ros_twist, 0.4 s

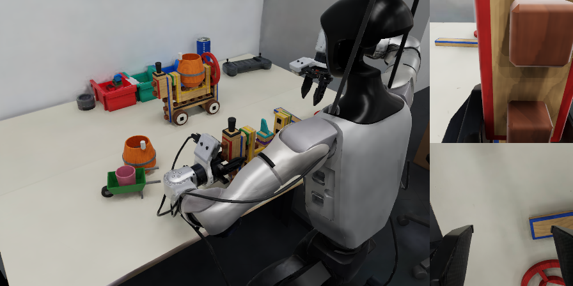R 265 -196 144, -1 27 -96, 96 -27 -8, 53. L 211 117 104, 2 -100 1, -100 -2 -1, 31. Camera -325 574 625, 67 -49 -57, -59 -81 0

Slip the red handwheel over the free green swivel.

right_twist: {linear: {x: 0.054, y: -0.229, z: -0.101}, angular: {x: -0.83, y: 0.19, z: -0.24}}
right_gripper: {position: 0.060}
left_twist: {linear: {x: 0.000, y: 0.000, z: 0.000}, angular: {x: 0.00, y: 0.00, z: 0.00}}
left_gripper: {position: 0.000}
